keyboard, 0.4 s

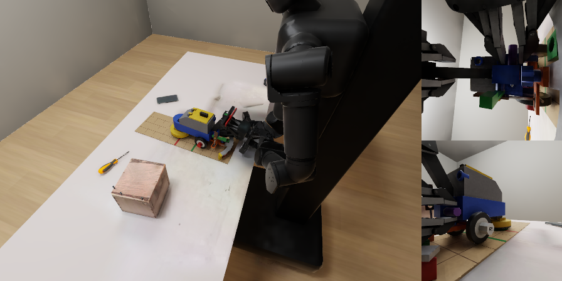R 55 773 791, -100 1 -7, 1 100 0, 22. L 63 663 753, -86 -23 45, -46 0 -89, 29. Camera 851, 0 73 68, 100 0 0

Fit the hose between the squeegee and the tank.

R> d13 r2 w11 x1 L> d15 f4 s8
